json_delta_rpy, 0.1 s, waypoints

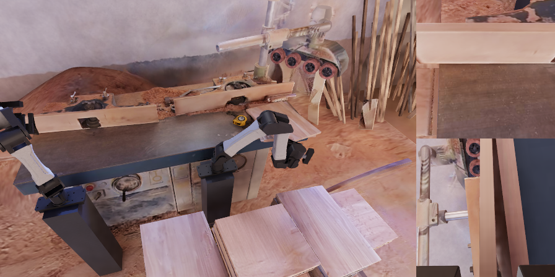R 89 -756 53, 89 -45 -5, 0 10 -99, 11. L 344 519 142, 70 -8 -71, -11 -99 0, 73. Camera -708 -130 927, 70 -18 -69, -25 -97 0

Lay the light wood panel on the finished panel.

{"right": {"position": {"x": 3.6, "y": -3.0, "z": -17.8}, "rotation": {"roll": -3.9, "pitch": 0.2, "yaw": 0.0}, "grip": 0.00}, "left": {"position": {"x": -0.8, "y": -1.0, "z": 0.3}, "rotation": {"roll": -0.2, "pitch": 0.5, "yaw": -0.1}}}
